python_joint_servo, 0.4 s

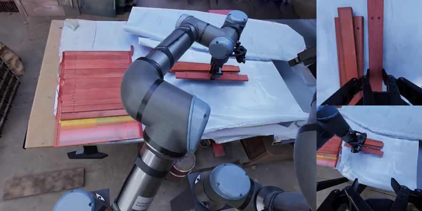R joints -129 -78 -90 -96 112 -45, 309 -540 439, 31 23 -92, 15 -97 -19, 88. L joints -131 -132 -54 -82 88 60, 493 -374 188, -1 -5 -100, -98 19 0, 35. Camera -74 85 870, 52 -19 -83, -18 -98 11
right.servo_j([-2.251, -1.366, -1.572, -1.674, 1.960, -0.790])
right.gripper.move(0.088)
left.servo_j([-2.287, -2.305, -0.947, -1.430, 1.527, 1.039])
left.gripper.move(0.035)

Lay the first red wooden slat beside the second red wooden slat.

left.servo_j([-2.278, -2.295, -0.960, -1.424, 1.527, 1.047])
left.gripper.move(0.000)
